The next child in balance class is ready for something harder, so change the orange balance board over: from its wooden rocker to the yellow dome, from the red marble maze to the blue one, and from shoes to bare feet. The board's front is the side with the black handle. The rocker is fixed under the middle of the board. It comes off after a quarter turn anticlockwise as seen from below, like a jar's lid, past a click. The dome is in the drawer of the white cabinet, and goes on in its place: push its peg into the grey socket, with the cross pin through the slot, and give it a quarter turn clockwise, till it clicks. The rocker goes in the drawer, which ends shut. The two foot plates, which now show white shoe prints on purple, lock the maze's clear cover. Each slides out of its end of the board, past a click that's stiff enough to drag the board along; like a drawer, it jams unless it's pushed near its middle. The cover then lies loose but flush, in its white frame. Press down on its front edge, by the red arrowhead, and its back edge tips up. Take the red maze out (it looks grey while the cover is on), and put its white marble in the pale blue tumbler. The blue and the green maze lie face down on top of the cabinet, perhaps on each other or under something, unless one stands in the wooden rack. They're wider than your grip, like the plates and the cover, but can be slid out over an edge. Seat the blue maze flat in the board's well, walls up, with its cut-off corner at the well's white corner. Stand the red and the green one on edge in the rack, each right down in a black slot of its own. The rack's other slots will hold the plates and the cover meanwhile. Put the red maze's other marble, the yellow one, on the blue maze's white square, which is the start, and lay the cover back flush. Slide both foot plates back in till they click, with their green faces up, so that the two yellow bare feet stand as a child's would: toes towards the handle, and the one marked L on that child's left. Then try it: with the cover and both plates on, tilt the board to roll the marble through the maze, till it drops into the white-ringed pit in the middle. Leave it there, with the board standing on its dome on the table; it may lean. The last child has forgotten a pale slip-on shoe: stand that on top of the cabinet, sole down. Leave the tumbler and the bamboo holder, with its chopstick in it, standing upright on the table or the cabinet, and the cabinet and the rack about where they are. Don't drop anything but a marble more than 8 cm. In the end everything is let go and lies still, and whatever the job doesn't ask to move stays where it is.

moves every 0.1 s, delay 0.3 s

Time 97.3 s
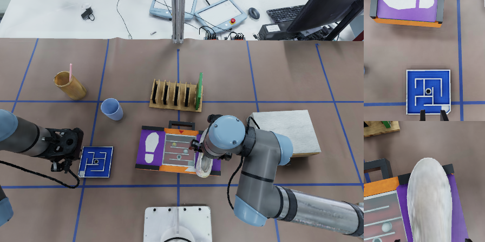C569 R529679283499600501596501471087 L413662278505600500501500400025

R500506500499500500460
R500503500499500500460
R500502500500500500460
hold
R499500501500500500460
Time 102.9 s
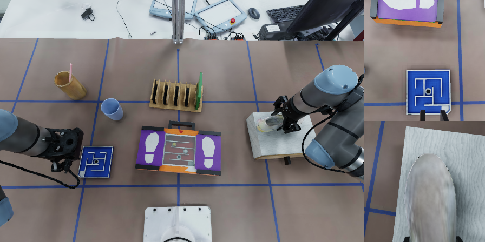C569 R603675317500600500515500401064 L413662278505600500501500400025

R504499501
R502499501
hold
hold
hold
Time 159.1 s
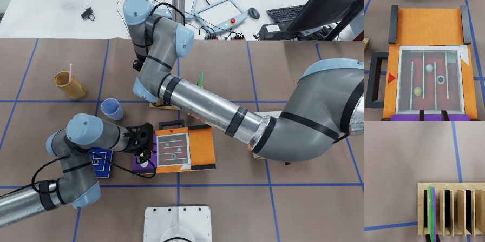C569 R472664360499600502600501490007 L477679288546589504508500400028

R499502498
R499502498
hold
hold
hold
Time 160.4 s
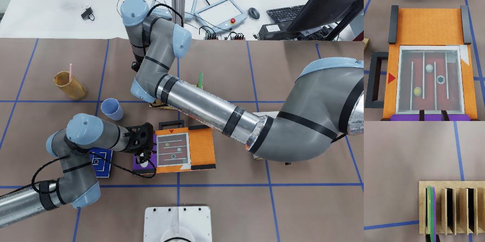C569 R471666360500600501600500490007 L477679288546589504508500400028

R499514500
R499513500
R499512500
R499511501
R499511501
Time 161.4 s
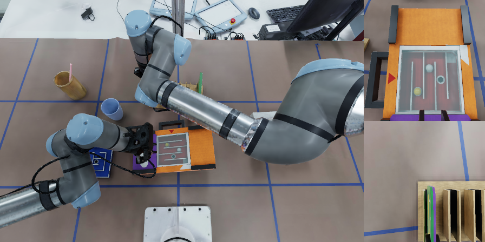C569 R471674360500600501600500490007 L477679288546589504508500400028

R499507500
R499506500
R499506501
R499505501
R499504501
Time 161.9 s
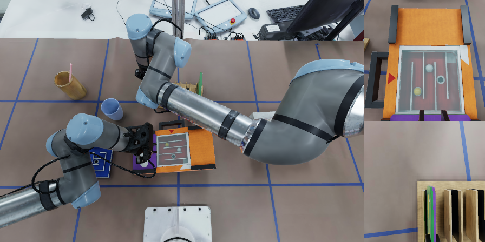C569 R471677360500600501600500490007 L477679288546589504508500400028

R500504500
R500503500
R500503500
R500504500
R500504500
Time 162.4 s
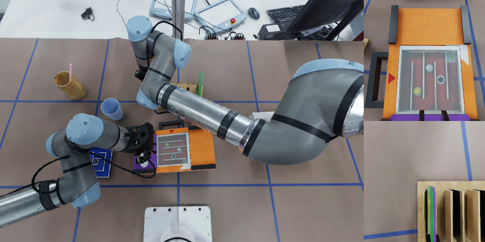C569 R471679360500600501600500490007 L477679288546589504508500400028

R499504500
R499503500
R499503501
R499504501
R499503501
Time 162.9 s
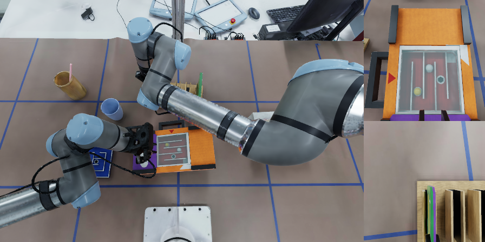C569 R471680360500600501600500490007 L477679288546589504508500400028

R499502500
hold
hold
hold
hold
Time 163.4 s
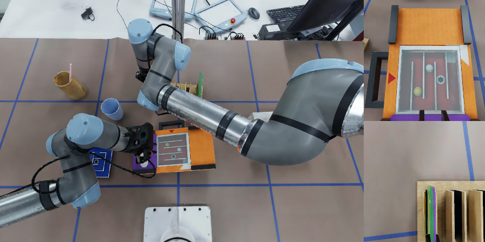C569 R471681360500600501600500490007 L477679288546589504508500400028

R500500500500500500520
R500500500500500500520
R500500500500500500520
R500500500500500500520
R500500500500500500514
hold
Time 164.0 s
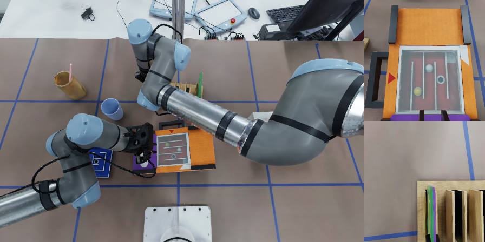C569 R471681360500600501600500490010 L477679288546589504508500400028

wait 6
R500486500
R500473500
R500453500
R503439502
R504433502
R504433502
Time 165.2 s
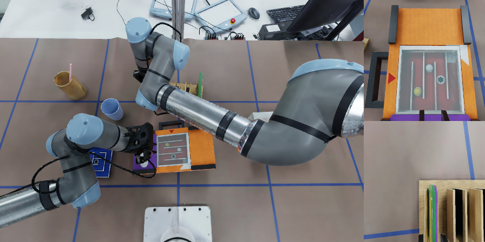C569 R470679359500600501600500490027 L477679288546589504508500400028

R504449501
R503466501
R503481501
R503491501
R503496502
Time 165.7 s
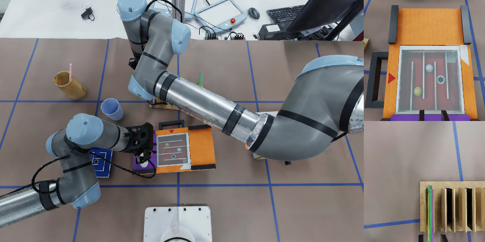C569 R470660360500600501600500490027 L477679288546589504508500400028

R503498502
R503500502
R502500501
hold
hold
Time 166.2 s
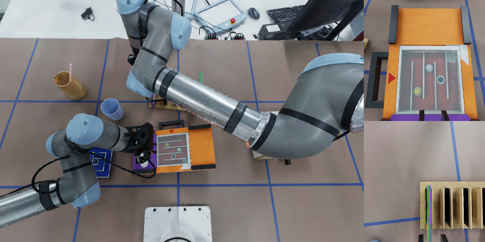C569 R471657360500600501600500490027 L477679288546589504508500400028

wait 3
R500501499500499500500
R500503497500496500500
R502507494500491500500
R503511490500485501500
R505515485500479501500
R507519481500473502500
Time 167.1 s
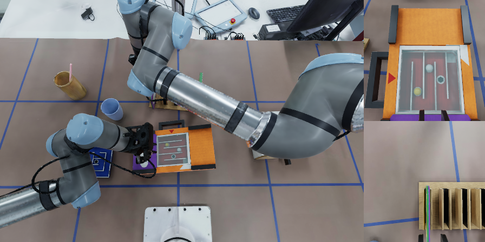C569 R471657360500600501600500491027 L477679288546589504508500400028

R509521477500468502500
R512524473501464503500
R514525469501460503500
R516526466502456503500
R518526463502453503500
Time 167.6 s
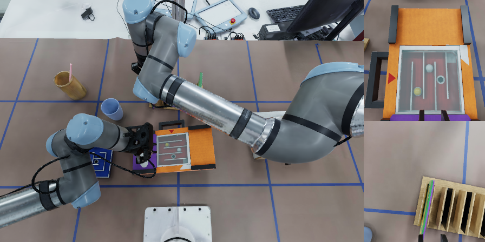C569 R473661356498600500599502514027 L477679288546589504508500400028

R520526460502451503500
R521524458503450503500
R522523457503449503500
R523520456503450504500
R524518456504451504500
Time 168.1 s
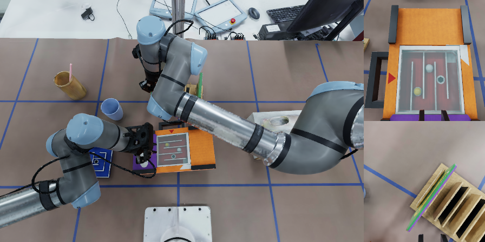C569 R479669346495600500583504556027 L477679288546589504508500400028

R524516457504452504500
R524513458504454504500
R523511460504457503500
R521508463504461503500
R519506467504466503500
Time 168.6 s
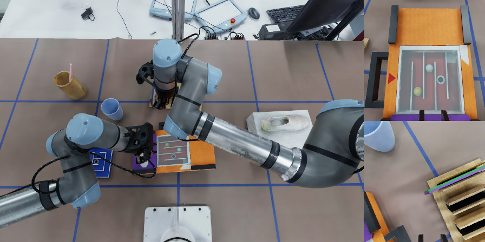C569 R486675334491600500544504590027 L477679288546589504508500400028

R516504471503471502500
R513503477502477502500
R509502483502483501500
R505501489501489501500
R503501493501494501500
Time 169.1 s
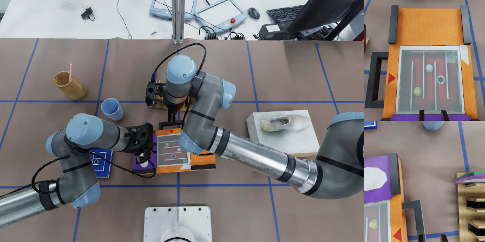C569 R492677324488599500509501600027 L477679288546589504508500400028

R501500496500497500500
R500500497
R499500498
hold
hold
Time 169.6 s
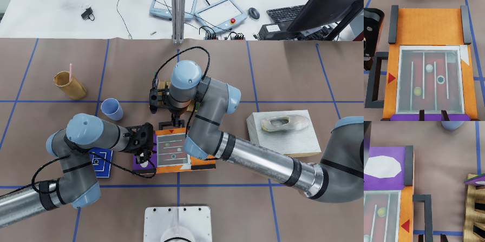C569 R495678320487599500495500600027 L477679288546589504508500400028

hold
hold
hold
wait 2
R500505500
R500510500
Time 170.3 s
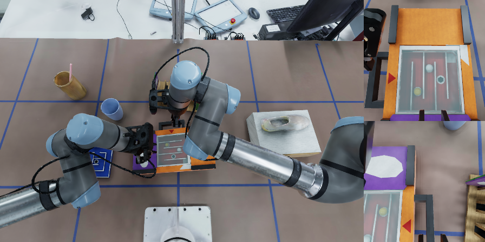C569 R495678320487599499494500600027 L477679288546589504508500400028

R500514500
R500517500500499501500
R500520500
R500522500
R501521500
R500521500
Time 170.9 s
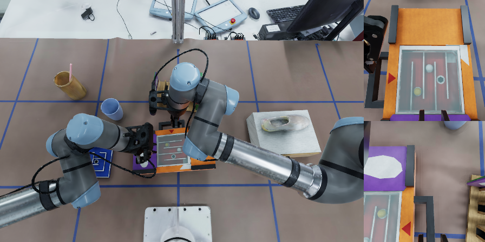C569 R494680320487599499494500600027 L477679288546589504508500400028

R500520500
R500519500
R500518500
R499515500
R499514500
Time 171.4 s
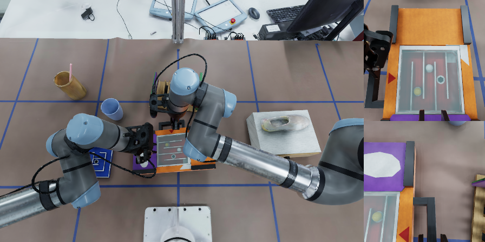C569 R494686320486599499493500600027 L477679288546589504508500400028

R499513500
R499512500
R499511500
R499510501
R499510501
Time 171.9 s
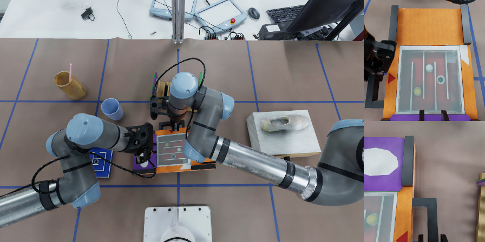C569 R493690319486599499494500600027 L477679288546589504508500400028

R499509501
R499508500
R499507500
R500505500
R500504500
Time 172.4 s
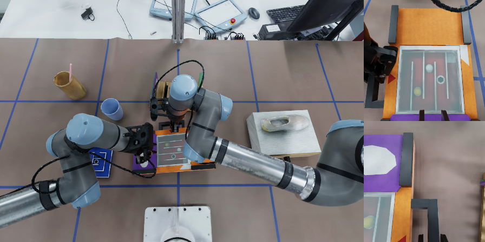C569 R493693320486599499494500600027 L477679288546589504508500400028

R500502500500500500472
R500501500500500500472
R500501501500500500472
hold
R501501500500500500483
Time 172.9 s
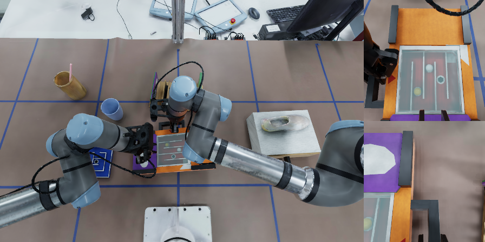C569 R493695319486599499494500600027 L477679288546589504508500400028

R501501500500500500484
R501500500500500500484
R501500500500500500484
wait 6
R502500500500500502490
R502501500500500504490
R503501501500500506490
R503501501500500507490
R503500501500500508490
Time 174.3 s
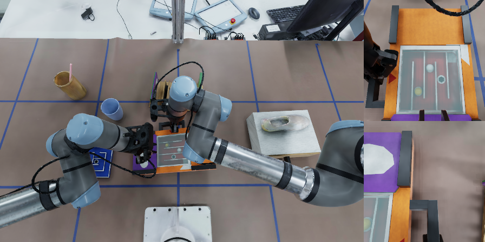C569 R493695319486599499493500600015 L477679288546589504508500400028

R503500501500500508490
R503500501500500506490
R503500501499500506490
R503500501499500506490
R503500501499500507490
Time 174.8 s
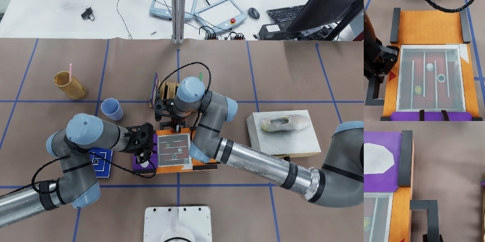C569 R493695319479598499493500600015 L477679288546589504508500400028

R502500501500500506490
R502500501500500506490
R503500501500500506490
R503500501500500507490
R503500501500500506490
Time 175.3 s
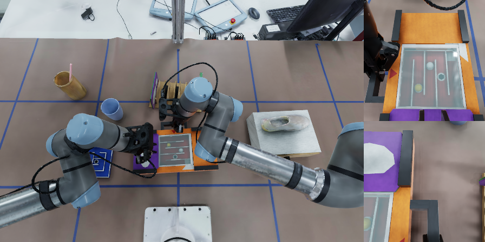C569 R494695319472596498493500600015 L477679288546589504508500400028

R502500501500500504490
hold
hold
hold
hold
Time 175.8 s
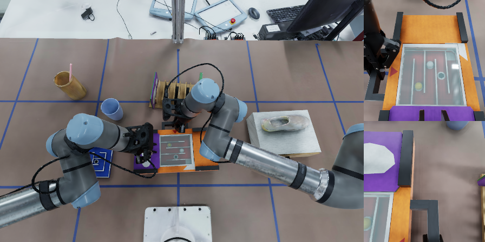C569 R495695319467594498493500600015 L477679288546589504508500400028

hold
hold
hold
hold
hold
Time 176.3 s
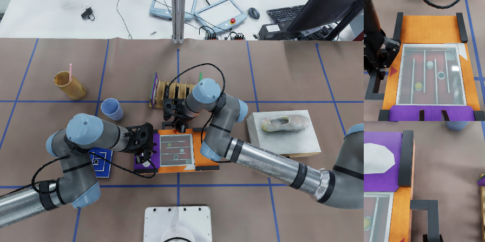C569 R495695320466594498493500600015 L477679288545589504508500400028

L505503501500500503500
L510507501500500506500
L514509501500500509500
L517512501499500511500
L519513501499501512500
L519513501499501512500
L519514501499501512500
L519515501499501512500
L515514500499500510500
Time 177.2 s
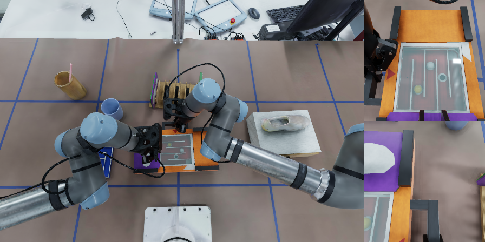C569 R495695320466594498493500600015 L481681288537593503508500400028

L511514500499500507500
L507515500499500504500
L498512499
L490509499
L488505499
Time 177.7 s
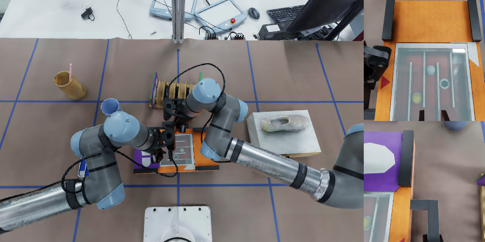C569 R495695320466594498493500600015 L486686289527596502507500400028

L483503499
L481501499
L481500500
L479500500
L478500500
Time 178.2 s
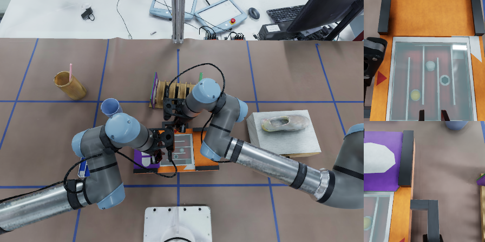C569 R495695320466594498493500600015 L484688288526597501507499400028

L481500500
L485500500
L491499500
L497492501
L502484501
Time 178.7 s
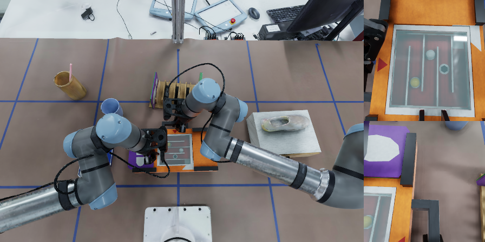C569 R495695320466594498493500600015 L478688288526597501507499400028

L493464501
L483445500
L474430500501500500508
L465421499500500500508
L471437499500500500508
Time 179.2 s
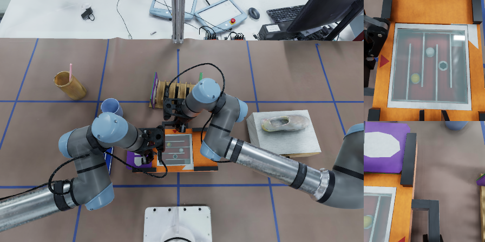C569 R495695320466594498493500600015 L476685288526597501507499400028

L479456499500500500508
L488474499
L494487500
L497493500
L498497501
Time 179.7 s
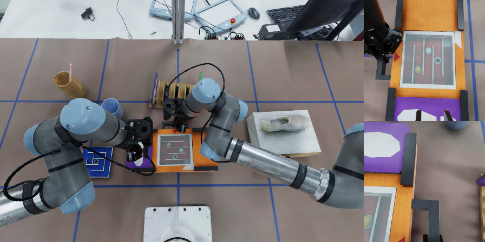C569 R495695320466594498493500600015 L469667287526597501507499400036

L499498501
hold
hold
hold
hold
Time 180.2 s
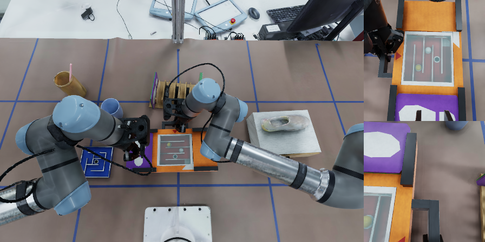C569 R495695320466594498493500600015 L467664287526597501507500400036

L502501500501501500500
L506503501502503498500
L512504503505506497500
L520507504508511494500
L528508506511515492500
L536509506515519489500
L542509507519522487500
L548509506522525485500
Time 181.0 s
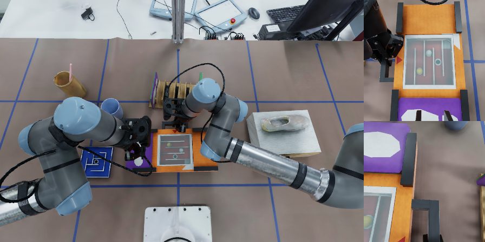C569 R495695320466594498493500600015 L469664288528596503504502400036

L553507505525527483500
L556504502528528482500
L557500499531528481500
L556496496533527480500
L554492493535526479500
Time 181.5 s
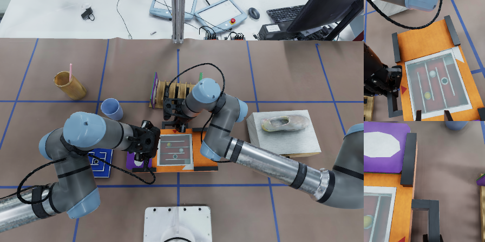C569 R495695320466594498493500600015 L482667291543589514481524405036

L550488490536524478500
L544484487537521477500
L537480484537518477500
L528477482537515477500
L519475480536511478500
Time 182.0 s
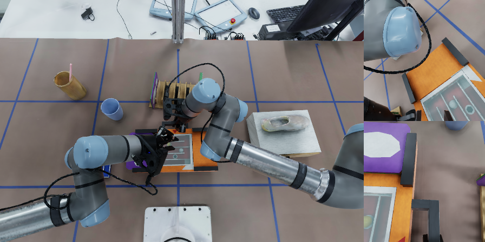C569 R495695320466594498493500600015 L498666291563573526466556425036

L510475479534508479500
L502475479532505480500
L495476480530502481500
L489478481527500482500
L484481483524498484500
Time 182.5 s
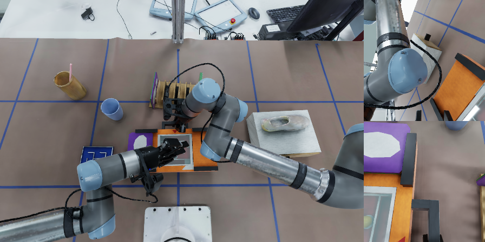C569 R495695320466594498493500600015 L507659286583543536472587459036

L481484485521497486500
L480487487517496488500
L481490489514496490500
L483493491511496492500
L487495493507497494500
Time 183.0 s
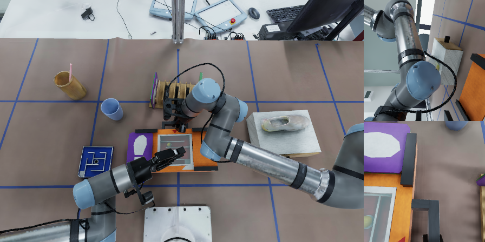C569 R495695320466594498493500600015 L505652281589515544489599487036

L492497496504498496500
L495499497502499498500
L498500498
hold
hold
